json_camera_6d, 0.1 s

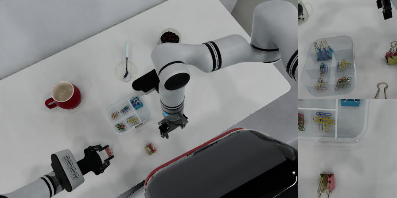R 79 99 717, 12 48 87, 83 -52 17, 52. L -138 178 734, 55 -21 81, 48 87 -11, 31. Camera 806, 0 -32 -95
{"right": {"position": [0.079, 0.099, 0.717], "rotation": [-0.538, -0.705, 0.462, 0.834, -0.523, 0.174], "gripper": 0.052}, "left": {"position": [-0.138, 0.178, 0.734], "rotation": [0.684, -0.448, -0.575, 0.481, 0.870, -0.105], "gripper": 0.031}}

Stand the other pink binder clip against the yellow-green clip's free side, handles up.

{"right": {"position": [0.079, 0.099, 0.717], "rotation": [-0.539, -0.705, 0.462, 0.834, -0.524, 0.174], "gripper": 0.053}, "left": {"position": [-0.099, 0.181, 0.737], "rotation": [0.601, -0.485, -0.636, 0.513, 0.844, -0.159], "gripper": 0.001}}
